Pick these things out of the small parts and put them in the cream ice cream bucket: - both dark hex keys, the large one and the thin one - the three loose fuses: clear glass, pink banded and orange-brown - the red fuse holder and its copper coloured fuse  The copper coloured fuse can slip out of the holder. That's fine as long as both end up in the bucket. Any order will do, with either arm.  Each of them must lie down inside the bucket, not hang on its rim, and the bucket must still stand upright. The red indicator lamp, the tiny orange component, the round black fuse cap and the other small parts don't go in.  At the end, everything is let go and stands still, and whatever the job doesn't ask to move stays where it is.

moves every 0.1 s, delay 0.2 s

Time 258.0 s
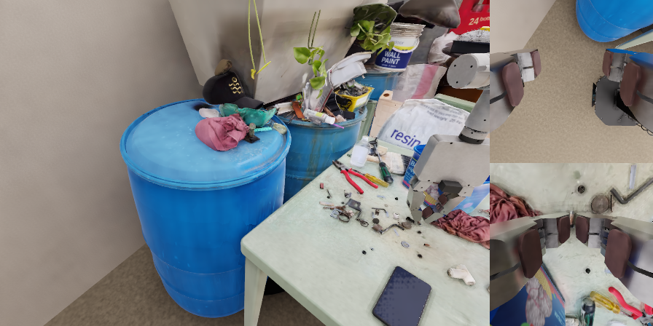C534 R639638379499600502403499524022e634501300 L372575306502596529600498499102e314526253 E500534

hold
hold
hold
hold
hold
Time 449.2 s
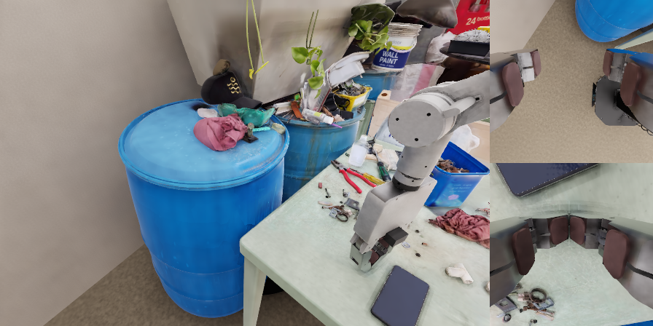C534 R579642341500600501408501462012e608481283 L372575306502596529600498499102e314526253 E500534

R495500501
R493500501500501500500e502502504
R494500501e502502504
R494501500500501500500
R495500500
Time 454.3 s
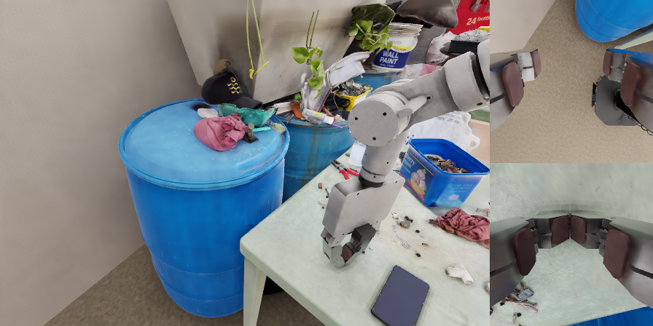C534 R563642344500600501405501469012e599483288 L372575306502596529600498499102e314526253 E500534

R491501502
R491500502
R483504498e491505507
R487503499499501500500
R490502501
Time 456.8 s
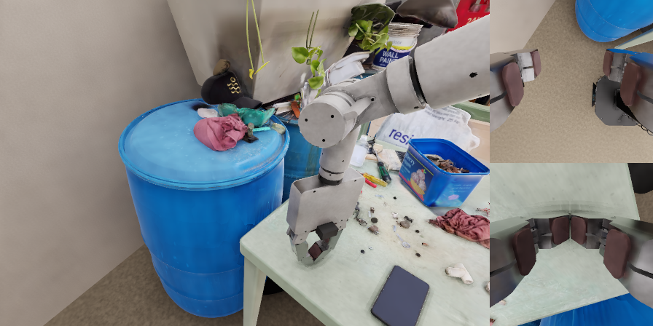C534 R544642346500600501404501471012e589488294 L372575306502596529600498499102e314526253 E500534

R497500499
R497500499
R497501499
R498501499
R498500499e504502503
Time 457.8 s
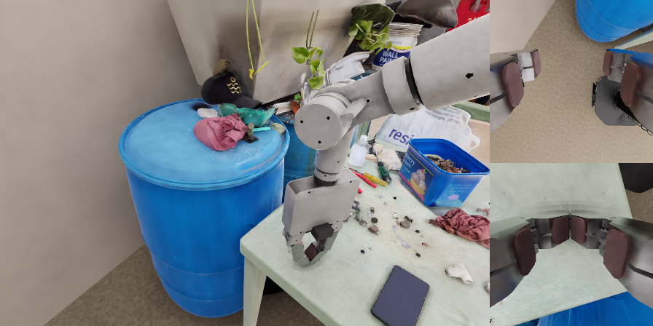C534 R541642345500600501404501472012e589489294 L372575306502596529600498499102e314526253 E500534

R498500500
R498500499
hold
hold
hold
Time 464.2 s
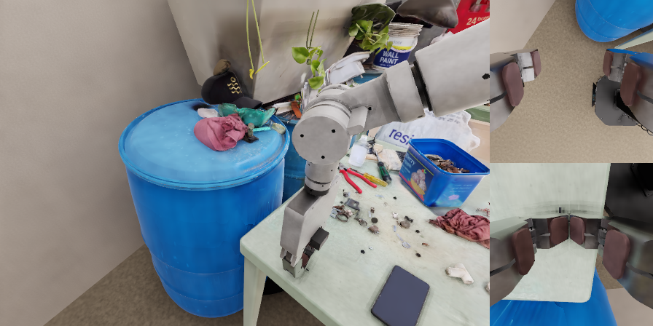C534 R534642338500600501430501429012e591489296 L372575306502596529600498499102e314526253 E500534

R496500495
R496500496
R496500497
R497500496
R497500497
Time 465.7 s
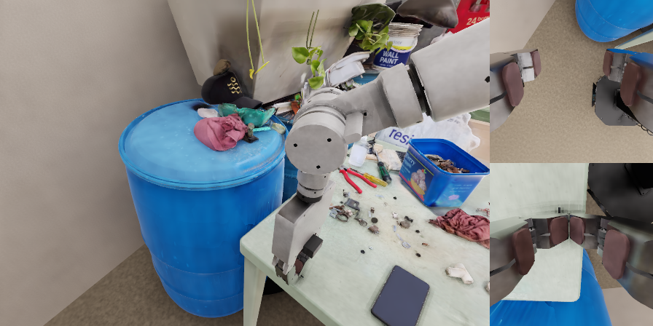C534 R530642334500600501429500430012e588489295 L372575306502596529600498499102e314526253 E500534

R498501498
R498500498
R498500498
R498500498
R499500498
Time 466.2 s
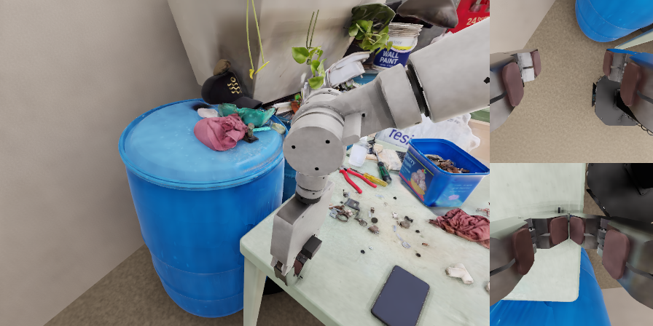C534 R529642333500600501429501430012e588489295 L372575306502596529600498499102e315526253 E500534

hold
Re503503504
Re503503504
hold
hold
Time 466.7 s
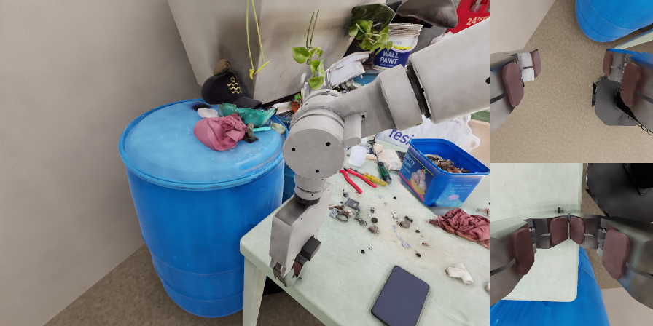C534 R528642333500600501429501430012e588489295 L372575306502596529600498499102e315526253 E500534

hold
R500499500
R500498501
R500498501
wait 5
R500498500
R500496500
R500493500
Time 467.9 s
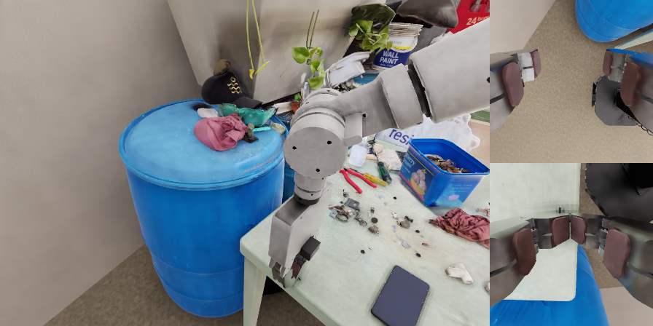C534 R528642332499600501429500430012e588489295 L372575306502596529600498499102e315526253 E500534

R500491500
R498489497501492500534
R496488494501484500534
R495489492500482500540
R495488492500481500528
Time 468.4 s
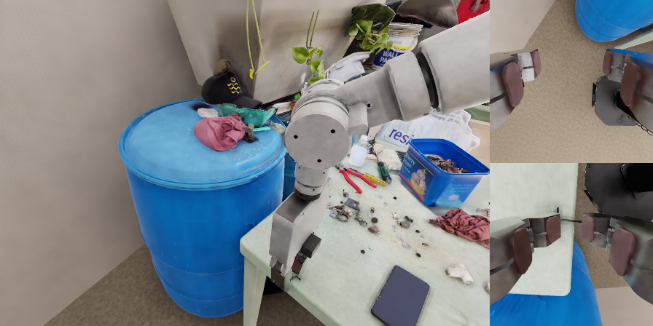C534 R527637331499600501434500425041e590489295 L372575306502596529600498499102e314526253 E500534

R497493495500471500510
R499498498500461500500
R499501499500459500500e507507509
R499500499499459500500e505505506
R500500500500459500500
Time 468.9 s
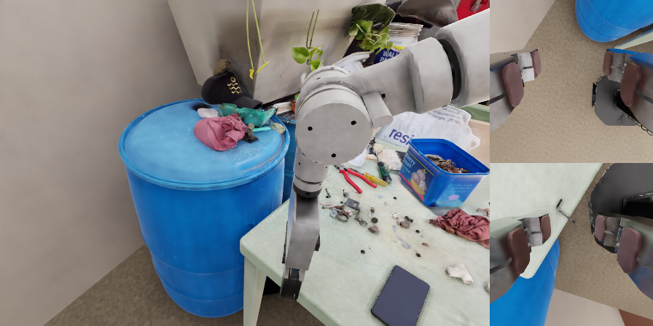C534 R526634328499600501485501401075e595491298 L372575306502596529600498499102e315526253 E500534

R499501499500459500500
R499500498499459500500
R499500499499459500500e503502502
R499501499500477501500e498495494
R501500501501496500500
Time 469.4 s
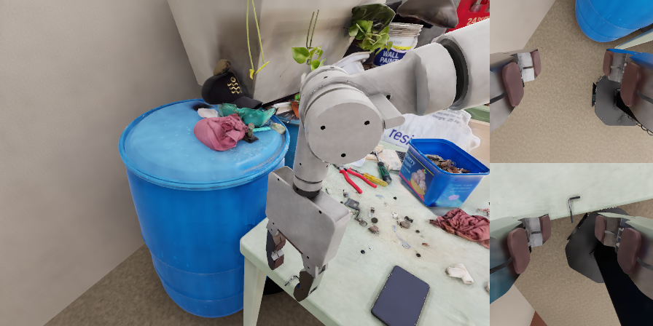C534 R526634328500600500560500420076e599495304 L372575306502596529600498499102e315526253 E500534

hold
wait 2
B496502500
B492505500
B488508500
B485510500
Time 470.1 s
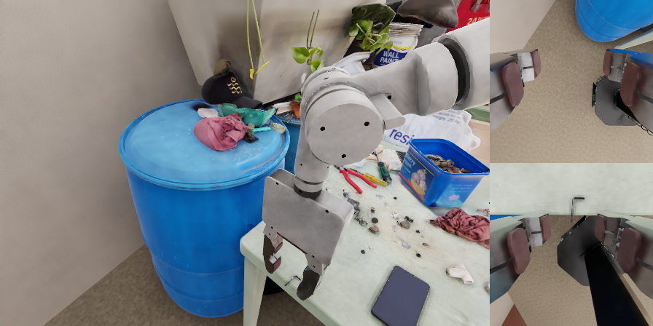C534 R526634328499600501570501428076e598494302 L372575306502596529600498499102e314526253 E500534

B484511500
B484511500
B484511500
B484511500
B484511500
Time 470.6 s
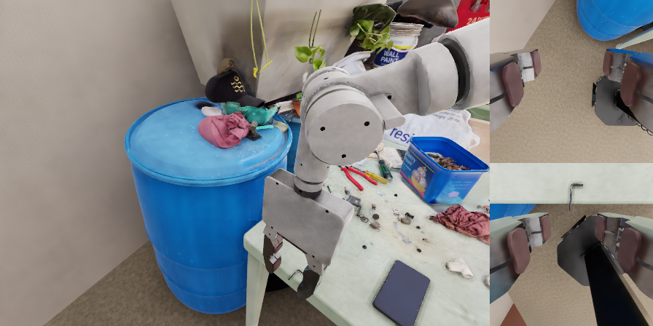C534 R524638324499600501570501429076e597499298 L371580301502596529600498500102e313531247 E500534

B484511500
B484511500
B483511500
B483512500
B483512500
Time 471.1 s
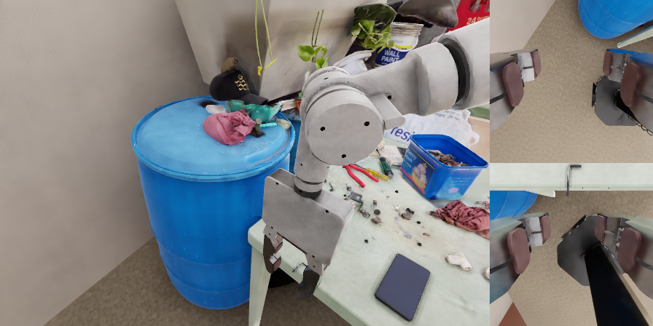C534 R524634328499600501571501430076e597495304 L371576303501596529600498501102e314527248 E500534

B484512500
B484511500
B484511500
B484511500
B484512500
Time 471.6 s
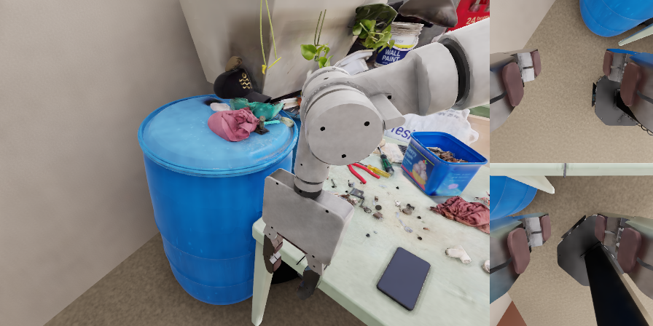C535 R524635326499600501570501429076e597496300 L371577302502596529600498500102e314528249 E500534

B484512500
B484512500
B484512500
B484512500
B484512500
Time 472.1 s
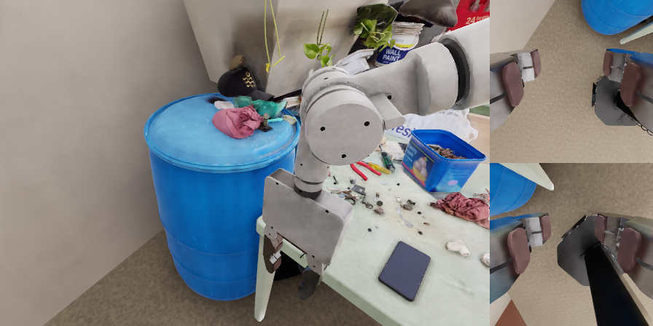C534 R526635324499600501570501429076e599495299 L373576301502596529600498500102e315527248 E500534

B484512500
B484512500
B484512500
B484512500
B484512500
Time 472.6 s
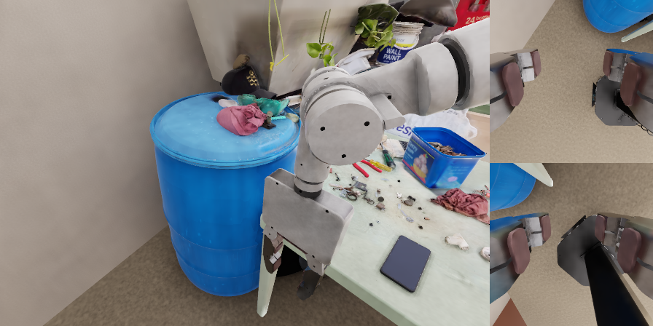C534 R524636327499600501571501429076e598496302 L371577303501596529600498501102e314528249 E500534

B484512500
B484512500
B484512500
B484512500
B485512500
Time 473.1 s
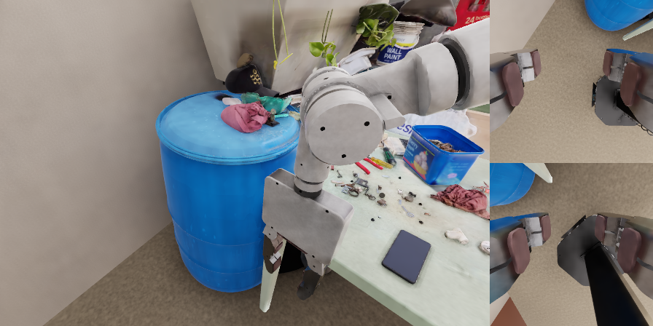C534 R525633326499600501572501430076e599493303 L372574300501596529600498502102e316525245 E500534

B485512500
B485512500
B484512500
B484512500
B488510500
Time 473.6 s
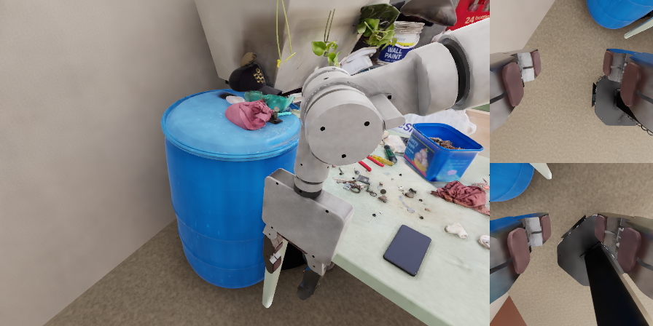C535 R524636324499600501570501428076e597496299 L370577301502596529600498500102e313528248 E500534

B492507500
B496504500
hold
hold
hold
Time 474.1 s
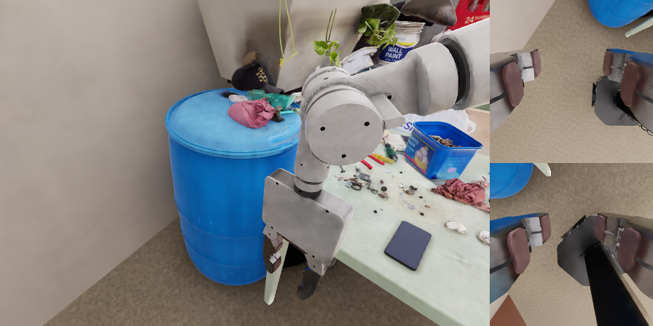C534 R525635327499600501570501428076e598495301 L372576305502596529600498499102e314527252 E500534

R503500506501499498500
R506501511503499497500
R507501512504500496500e483488485
R508500512504500496500e480486482
R508500514505500496500
R508501513504500496500
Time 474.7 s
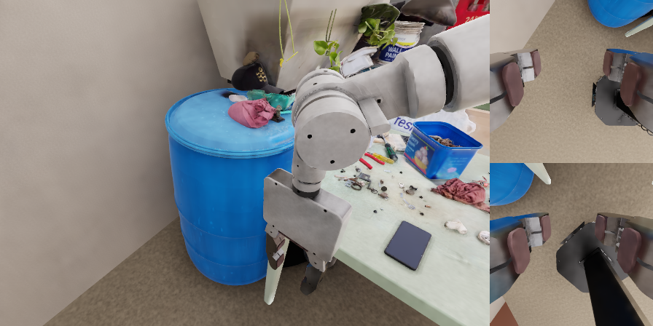C534 R528635331504600505570500429076e594493299 L372576305502596529600498499102e314527252 E500534

R504500507502499497500
R504500507502500498500e489495492
R506501510503500497500e488495490
R508501512504500496500
R508501512504500496500
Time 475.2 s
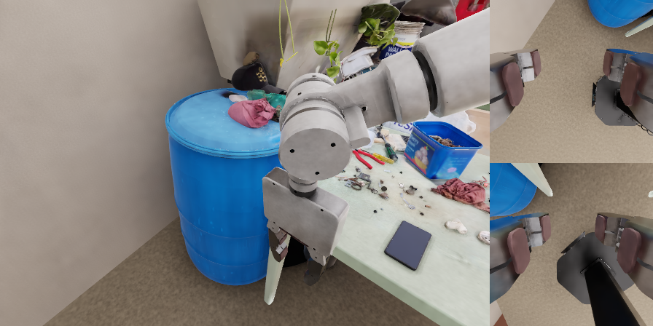C534 R531635336510599510570500429076e588490295 L372576305502596529600498499102e314527252 E500534

R508501512504500497500
R507501512503500497500
R507500512503500496500
R504501508502499498500
R505501508502499498500
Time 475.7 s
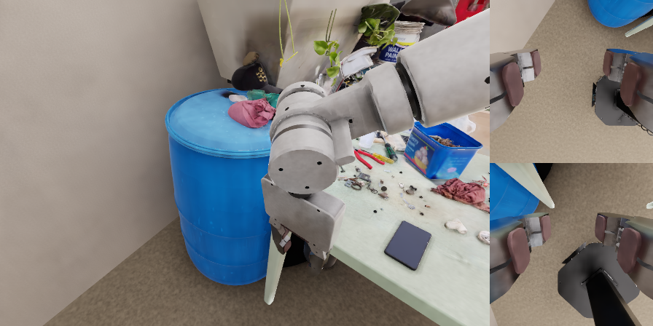C534 R535636342516597516570501429076e583490293 L372576305502596529600498499102e314527252 E500534

R507500511503500497500
R507501511504500496500
R508501512504500496500
R508501512504500496500e497507507
R507501511504500496500e499508509
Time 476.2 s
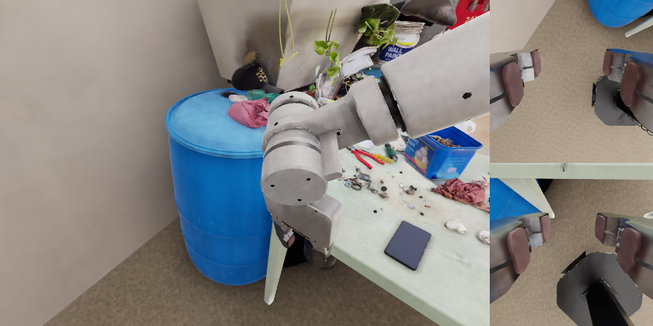C534 R539636347521595521570500429076e579490292 L372576305502596529600498499102e314527252 E500534

R505502508502500497500
R505501509503500497500
R505501509504500496500
R505501508504500496500
R504501506503500497500e498507507
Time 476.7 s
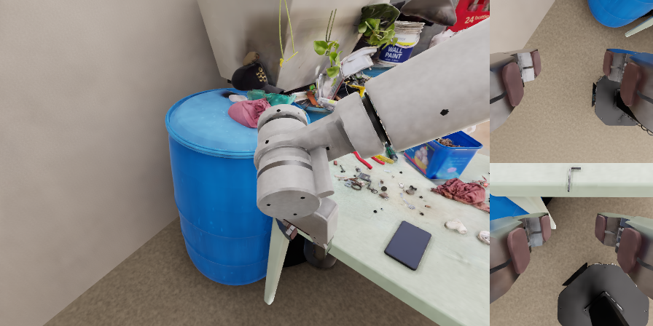C534 R542636353527592528570501429076e576493294 L372576305502596529600498499102e314527252 E500534

R504501506503500497500e501509511
R503502504502499498500
R503501505502499498500
R503500505502500497500
R502500502e502508510
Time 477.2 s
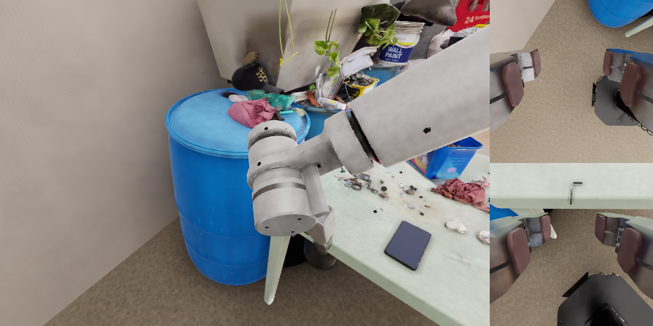C534 R544636357532589533570501429076e573495295 L372576305502596529600498499102e314527252 E500534

R501501502502500498500e503509511
R501502502502500498500
R502501502502500497500
R501500503502500498500
R502501503502500498500e500508508
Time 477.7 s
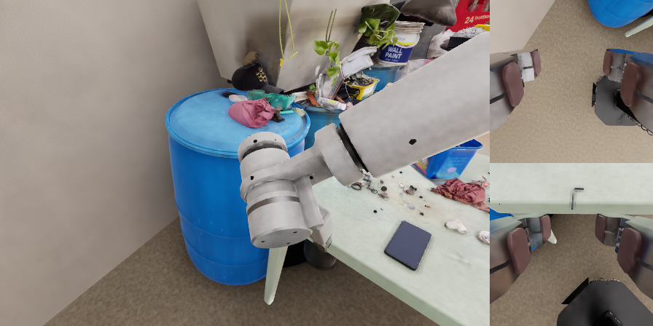C534 R545637358536586536570501429076e571498298 L372576305502596529600498499102e314527252 E500534

R502500503502500498500e501510511
R500502501502500498500
R501501501
R501501501501499498500e500508507
R502500502502500498500e501510510
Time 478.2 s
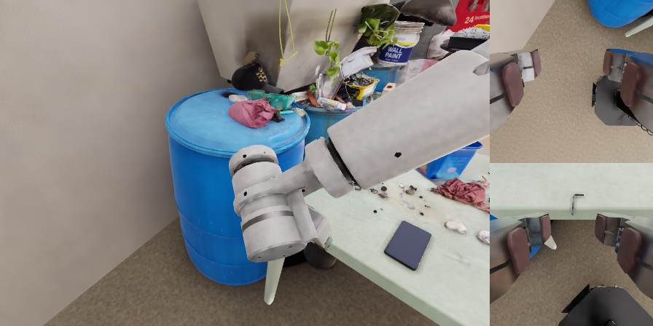C534 R546637360539583540570501429076e569501300 L372576305502596529600498499102e314527252 E500534

R501502500
R500501501501500499500
R501500502503500497500
R501500502504499495500e488513504
R501501502505499495500e488517507
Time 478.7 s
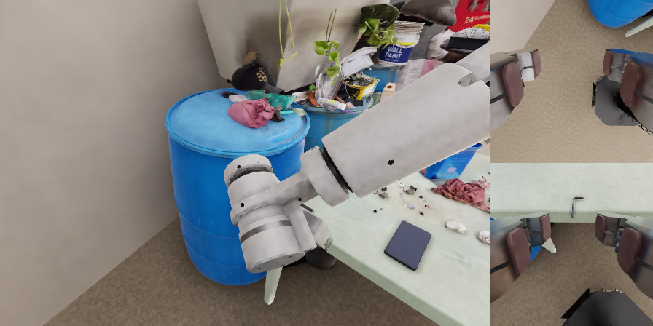C534 R547637361541581542570501429076e569504302 L372576305502596529600498499102e314527252 E500534

R501503500504500495500
R500502501504500495500
R500501500503500498500
Re502507506
Re504506507
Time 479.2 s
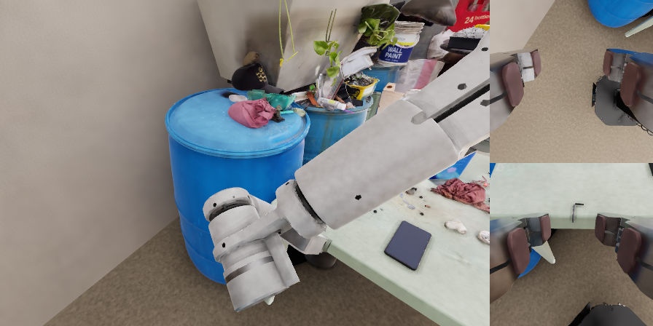C534 R547637361549573548570501429076e561510302 L372576305502596529600498499102e314527252 E500534

hold
hold
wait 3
R500500501500500499485
R501501502500500499485
R501501502e507510511
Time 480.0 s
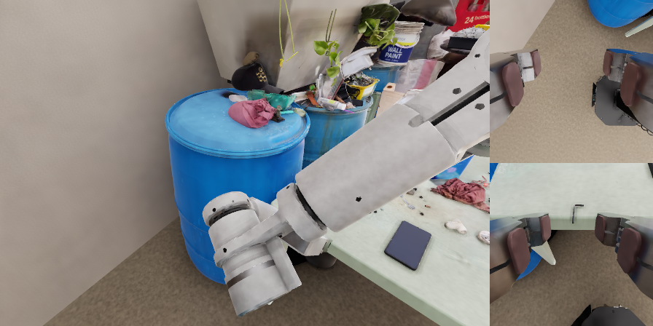C534 R547637362549572549570501429066e561512304 L372576305502596529600498499102e314527252 E500534

R501501502e509512514
R501503500
R501502501
R501502502
R501502502e505510509
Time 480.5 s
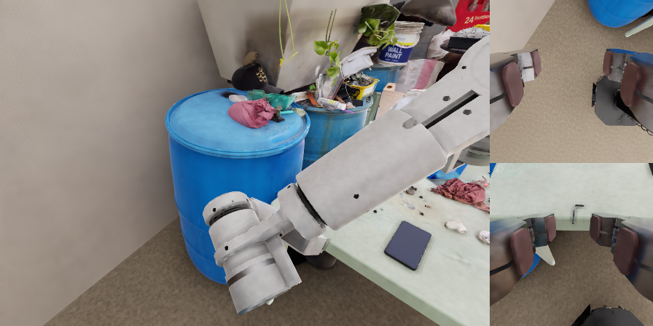C534 R548638362549572549570500429060e563515307 L372576305502596529600498499102e314527252 E500534

R501501502e506511510
R500502500
R501502501500500500486
R501502501500500500486
R502502501
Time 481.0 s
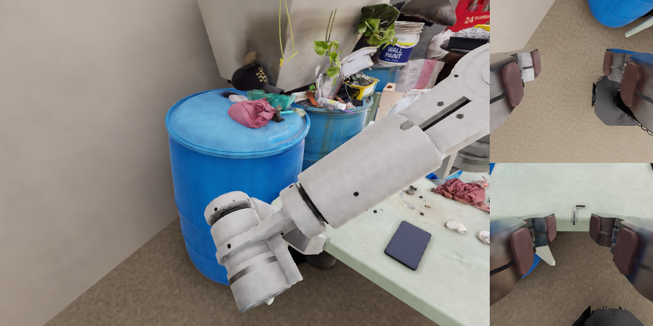C534 R548638363549572549570500429050e565518310 L372576305502596529600498499102e314527252 E500534

R501501501e504509507
R501501501e505510508
R501503501
R502502501
R502502501
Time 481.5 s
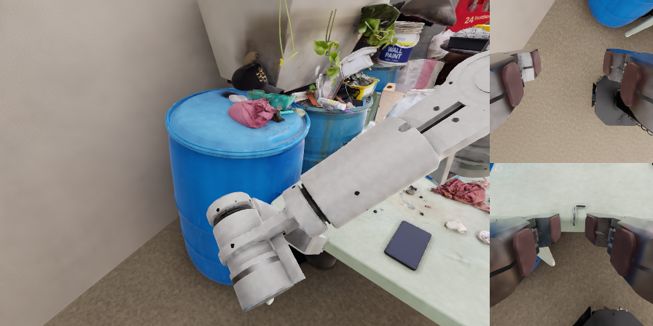C534 R549639364549572549570500429046e566520312 L372576305502596529600498499102e314527252 E500534

hold
R501501501500500500490
R501501502500501500492e502507505
R501502502e502508505
R501503501
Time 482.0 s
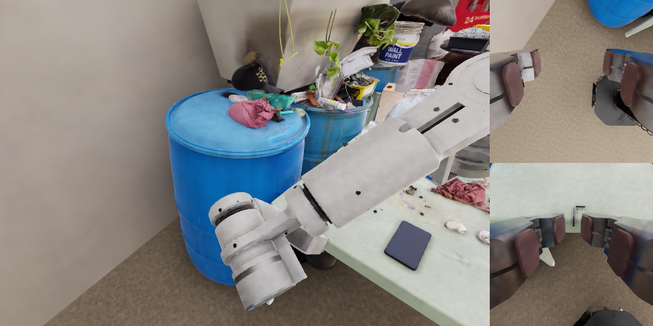C534 R549639364549572549570500429034e567520312 L372576305502596529600498499102e314527252 E500534

R501502501
R502501501
R501502501
R501502501
hold
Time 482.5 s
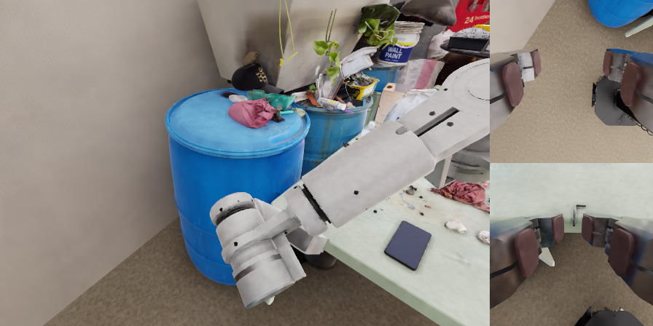C534 R550641365549572549570500429036e567523314 L372576305502596529600498499102e314527252 E500534

R501501501e503506504
R502501502500500500495e504507505
R502502501
R501502501500500500506
R501502501
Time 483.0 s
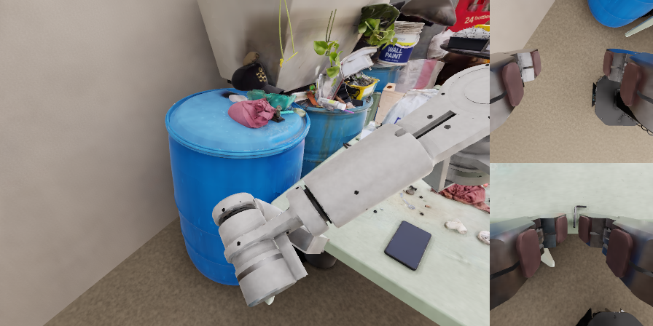C534 R551642366549572549570500429030e569524315 L372576305502596529600498499102e314527252 E500534

R502502501
R502502501
R501502501
R501501502
R502501502
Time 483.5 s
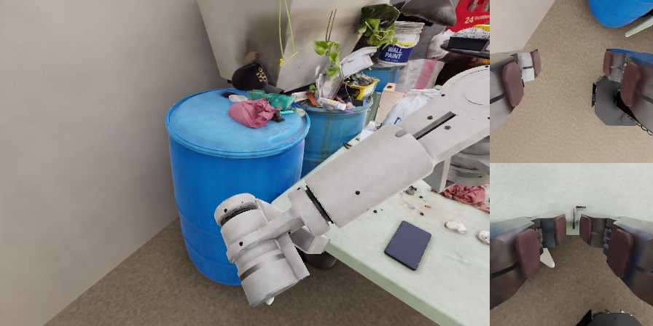C534 R551642366549572549570500429032e569525315 L372576305502596529600498499102e314527252 E500534

R502501501
R501501501
R501502501e502507504
Re502507504
R501502500
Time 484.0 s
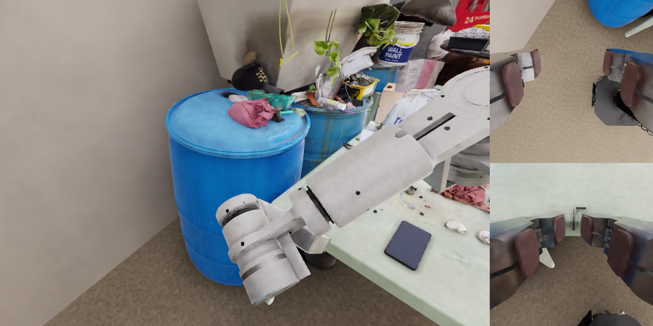C534 R552643367549572549570500429032e570525316 L372576305502596529600498499102e314527252 E500534

hold
R501501501
hold
R501501501
hold
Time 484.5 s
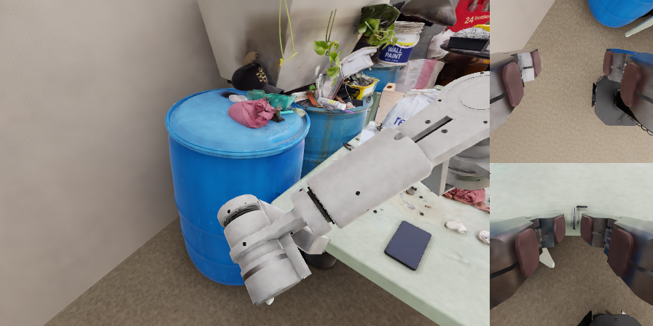C534 R552644367549572549570500429033e570527317 L372576305502596529600498499102e314527252 E500534

R501501501
hold
R501501501
hold
R501501501
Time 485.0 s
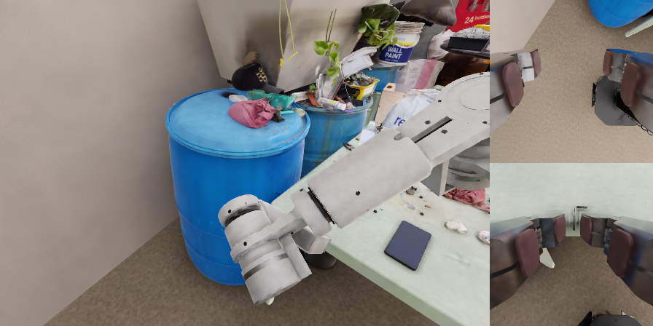C534 R552644367549572549570500429032e571527317 L372576305502596529600498499102e314527252 E500534

R500500500
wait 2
R500499499
R499498499
hold
R500499499
hold
R501499499
R501500498
hold
R501500500
hold
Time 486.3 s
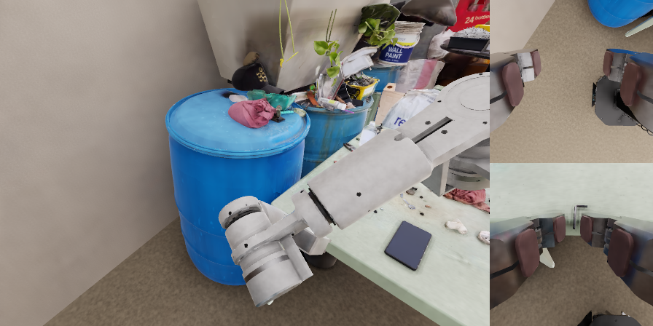C534 R552644367549572549570500429032e571527317 L372576305502596529600498499102e314527252 E500534

hold
hold
hold
hold
hold
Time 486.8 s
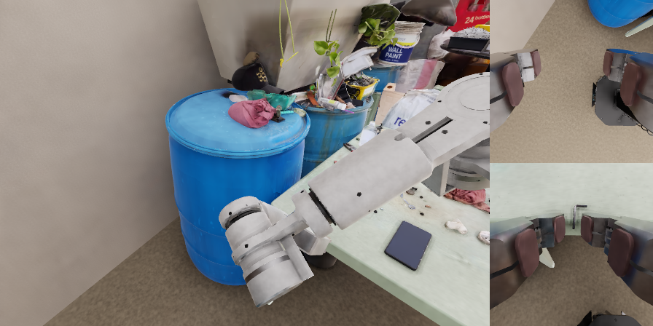C534 R552644367549572549570500429033e571527317 L372576305502596529600498499102e314527252 E500534

hold
hold
R500500500500500500495
hold
R500500500500500500506
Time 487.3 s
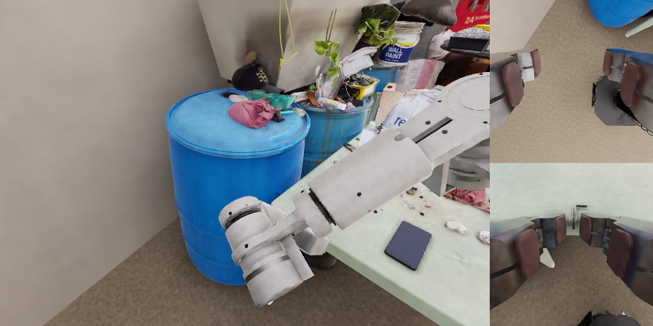C534 R552644367549572549570500429026e571527317 L372576305502596529600498499102e314527252 E500534

hold
hold
hold
hold
hold
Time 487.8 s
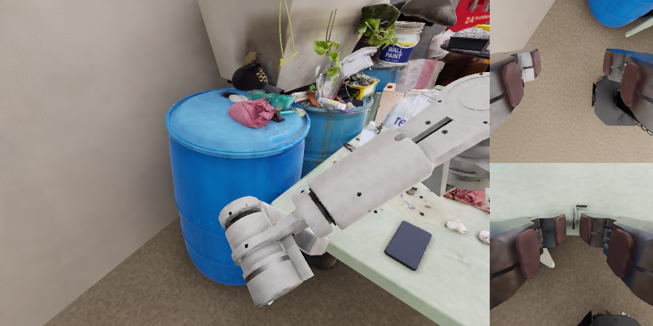C534 R552644367549572549570500429030e571527317 L372576305502596529600498499102e314527252 E500534

hold
hold
hold
hold
hold
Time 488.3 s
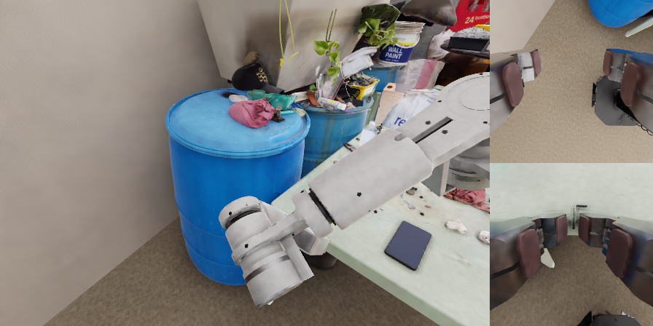C534 R552644367549572549570500429028e571527317 L372576305502596529600498499102e314527252 E500534

hold
hold
hold
hold
hold
